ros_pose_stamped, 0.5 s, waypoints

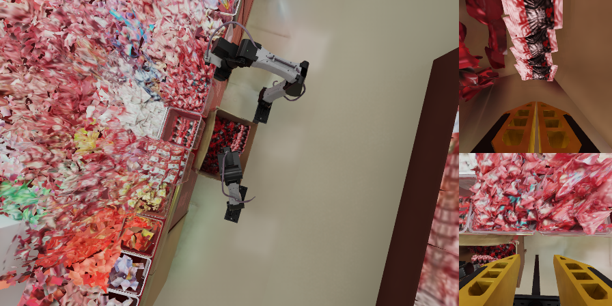R 276 -302 260, 49 2 -87, 3 -100 0, 40. L 97 155 -148, -2 34 -94, -100 -3 2, 0. Camera 95 114 1182, 2 -7 -100, -96 -29 0
right_pose: {position: {x: 0.2764, y: -0.3023, z: 0.2603}, orientation: {x: -0.967, y: -0.012, z: -0.253, w: 0.005}}
right_gripper: {position: 0.0401}
left_pose: {position: {x: 0.0968, y: 0.1548, z: -0.1479}, orientation: {x: -0.705, y: 0.688, z: 0.129, w: 0.115}}
left_gripper: {position: 0.0000}

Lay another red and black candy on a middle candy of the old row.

right_pose: {position: {x: 0.2766, y: -0.3022, z: 0.2604}, orientation: {x: -0.967, y: -0.013, z: -0.253, w: 0.005}}
right_gripper: {position: 0.0395}
left_pose: {position: {x: 0.0938, y: 0.1754, z: -0.1724}, orientation: {x: -0.695, y: 0.696, z: 0.133, w: 0.124}}
